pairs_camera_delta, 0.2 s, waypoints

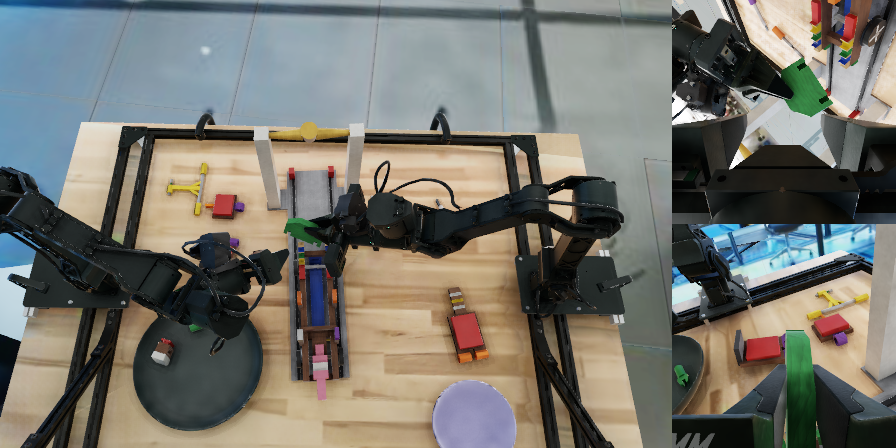R -46 7 960, -93 -7 36, 28 -76 58, 12. L -113 58 884, 64 -38 67, -66 17 73, 66. Camera 1037, 2 -40 -92

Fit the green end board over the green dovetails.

R: position x=+2 y=-2 z=+5 rotation rx=+2.5 ry=+0.2 rz=-4.2 grip=-12 | L: position x=+5 y=+3 z=-12 rotation rx=+3.0 ry=-0.1 rz=+3.2 grip=+1
